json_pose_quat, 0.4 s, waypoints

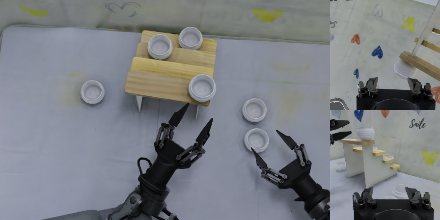R 389 -303 97, 77 58 -26, 60 -80 0, 76. L 414 -132 228, 83 -50 25, 56 74 -38, 70. Camera 118 -74 1355, 26 1 -97, 5 -100 0
{"right": {"position": [0.389, -0.303, 0.097], "rotation": [0.195, -0.752, -0.251, -0.577], "gripper": 0.076}, "left": {"position": [0.414, -0.132, 0.228], "rotation": [0.702, 0.042, 0.612, -0.361], "gripper": 0.070}}

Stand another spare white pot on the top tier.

{"right": {"rotation": [0.197, -0.751, -0.255, -0.576]}, "left": {"position": [0.417, -0.123, 0.227], "rotation": [0.596, -0.123, 0.605, -0.514]}}
